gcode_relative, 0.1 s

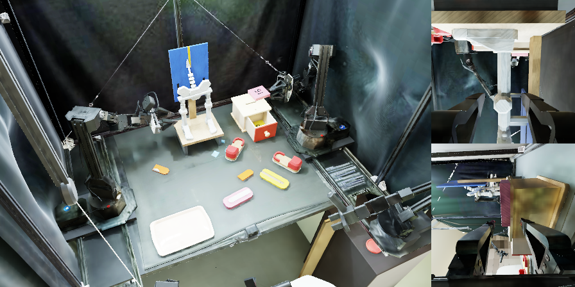R 290 -408 115, 1 100 2, -1 2 -100, 43. L 240 113 172, -3 -98 -21, 100 -3 0, 44. Camera -826 349 1153, 63 -26 -73, -38 -92 0

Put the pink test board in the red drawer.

T1 G91 G1 X0.6 Y2.8 Z0.0 A0.0 B0.0 C0.0 S43.2
